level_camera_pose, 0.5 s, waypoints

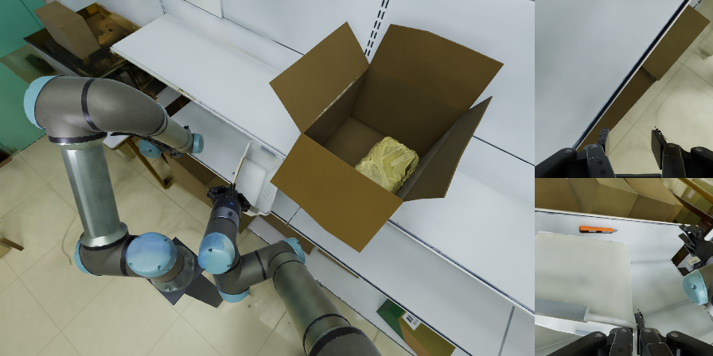R -111 749 389, -2 56 83, -89 -38 24, 5. L -406 1049 740, 4 99 13, 1 13 -99, 47. Camera 1172, 0 87 49, 100 0 0
R472687347498556583411462524005 L398762435504599513501513401047

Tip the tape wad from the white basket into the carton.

R483729379533559574411494545000 L398762435504599513501513401046
